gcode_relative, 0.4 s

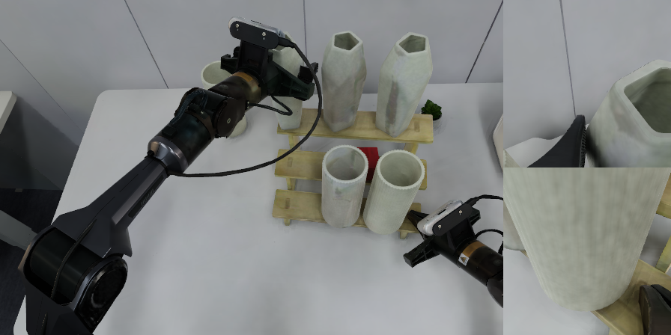R 344 -190 65, 71 51 -49, 60 -80 2, 0. L 517 54 339, 81 -40 -42, -44 -90 0, 94. Camera 5 -2 862, 49 17 -86, 8 -99 -14

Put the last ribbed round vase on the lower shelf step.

T1 G91 G1 X0.0 Y0.0 Z0.0 A0.2 B0.0 C0.0 S0.0
T2 G91 G1 X-21.5 Y15.4 Z12.8 A1.0 B1.1 C0.2 S93.8
